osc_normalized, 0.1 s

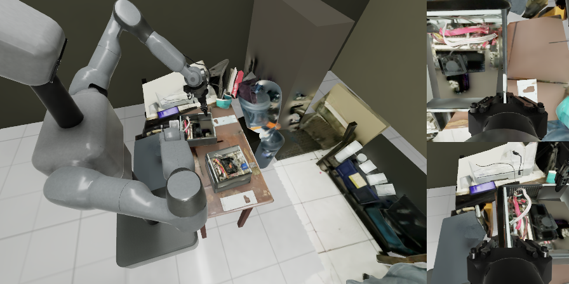R 321 152 183, 9 64 -76, 99 -14 -1, 26. L 504 276 179, 16 -2 -99, 14 99 0, 7. Camera 325 -527 1024, 16 57 -81, 96 -27 0

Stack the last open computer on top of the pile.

[0.041, -0.083, 0.006, -0.004, 0.005, 0.011, 0.83, 0.035, -0.075, 0.001, 0.001, 0.000, 0.004, 1.00]
